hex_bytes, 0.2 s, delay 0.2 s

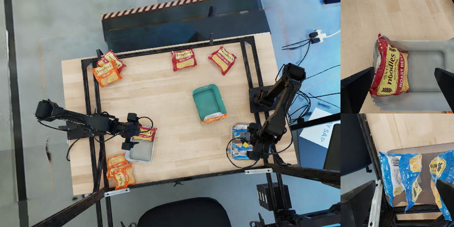R 375 1284 34, -21 94 -27, 14 30 94, 79. L -157 1311 93, 52 84 -11, -16 -3 -99, 79. Camera 1448, 0 99 15, 100 0 0

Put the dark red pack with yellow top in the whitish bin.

8008008008008008000008277FE7CA800800800007
